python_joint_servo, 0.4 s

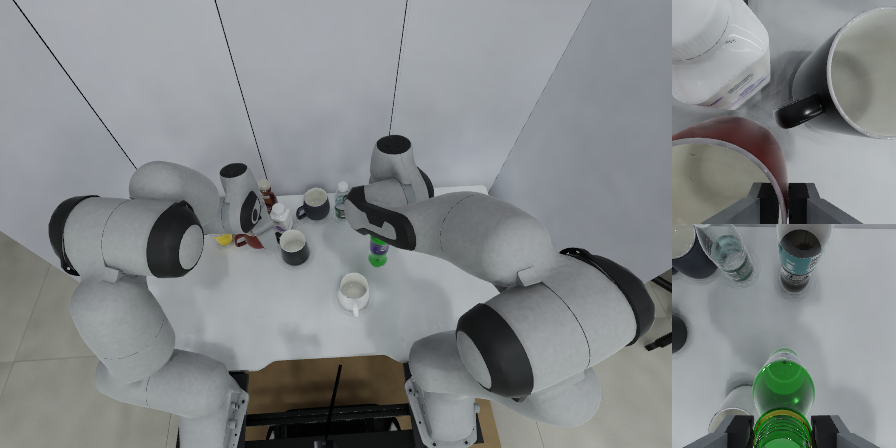R joints 6 -20 13 -152 6 131 59, 377 -177 259, -1 0 -100, 1 -100 0, 32. L joints -14 14 -1 -140 -10 149 99, 450 179 98, -10 -7 -99, -86 -50 12, 5. Camera -151 -41 1105, 53 -1 -85, -6 -100 -2
right.servo_j([0.103, -0.349, 0.227, -2.646, 0.104, 2.289, 1.022])
right.gripper.move(0.032)
left.servo_j([-0.241, 0.239, -0.016, -2.449, -0.172, 2.598, 1.727])
left.gripper.move(0.005)

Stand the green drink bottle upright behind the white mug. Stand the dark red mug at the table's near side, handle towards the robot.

right.servo_j([0.106, -0.393, 0.217, -2.663, 0.109, 2.278, 1.014])
right.gripper.move(0.000)
left.servo_j([-0.244, 0.190, -0.009, -2.474, -0.154, 2.567, 1.709])
left.gripper.move(0.000)
